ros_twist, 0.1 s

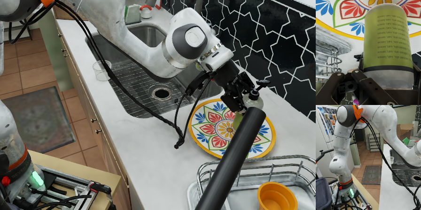R 679 302 374, 74 -21 -64, 26 97 -2, 67. Camera 592 -307 884, -24 71 -67, 95 32 0

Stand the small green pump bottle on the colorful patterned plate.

twist: {linear: {x: 0.000, y: 0.000, z: 0.000}, angular: {x: 0.00, y: 0.00, z: 0.00}}
gripper: {position: 0.028}
